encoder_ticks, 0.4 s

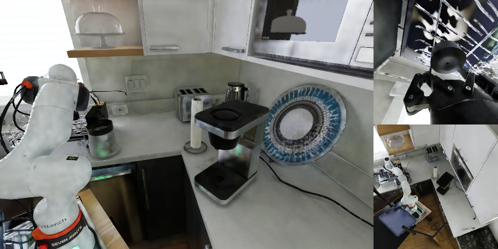R joints 55 49 28 -65 -20 130 -8, 238 815 134, 1 35 -94, -100 4 1, 85. Camera 26 -571 601, 61 66 -44, 72 -69 -2
2674,2603,2369,1313,1825,3524,1955,85

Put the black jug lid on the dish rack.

2683,2621,2365,1319,1818,3547,1958,47
